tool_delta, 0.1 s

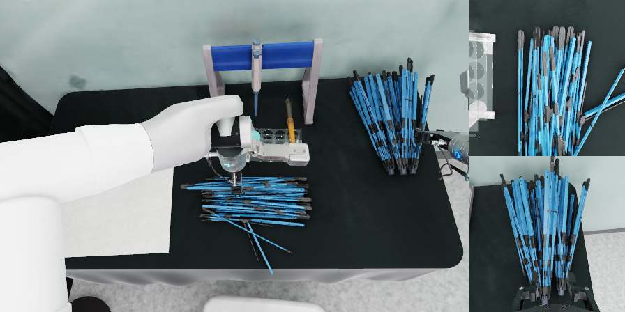R 398 694 366, 4 77 64, 100 2 -9, 40. L -60 758 278, 0 100 -2, 2 -2 -100, 25. Camera 876, -8 90 42, 100 9 0

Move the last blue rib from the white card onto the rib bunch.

R500500500500500500499 L530504517500500506475
